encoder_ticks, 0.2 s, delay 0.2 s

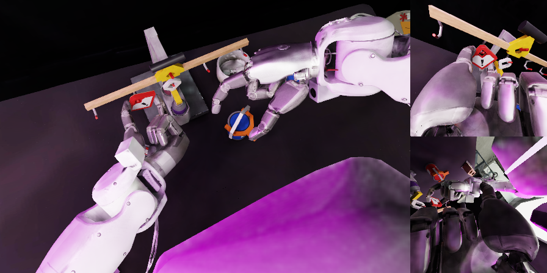R joints 83 -57 1 105 -69 15 15, 374 -34 264, -42 62 -66, -83 -56 0, 65, tips -50 -61 196, -47 -141 201, -24 -81 96, -2 -80 90, 17 -88 80. L joints 37 -51 29 108 99 -5 16, 507 123 174, 98 7 17, 12 -93 -35, 48, tips -47 69 189, -47 134 195, -24 86 93, -4 87 86, 15 92 76. Camera 187 88 795, 31 -10 -94, -31 -95 0
2991,1397,2062,3240,1265,2215,2224,65,-50,-61,196,-47,-141,201,-24,-81,96,-2,-80,90,17,-88,80,2474,1465,2373,3282,3170,1993,2225,48,-47,69,189,-47,134,195,-24,86,93,-4,87,86,15,92,76

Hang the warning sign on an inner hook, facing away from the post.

2991,1397,2062,3240,1265,2215,2224,67,-50,-62,196,-47,-141,201,-24,-81,96,-2,-80,89,17,-88,80,2481,1478,2373,3254,3169,1986,2210,36,-47,68,189,-47,134,195,-24,86,93,-4,87,86,15,92,76
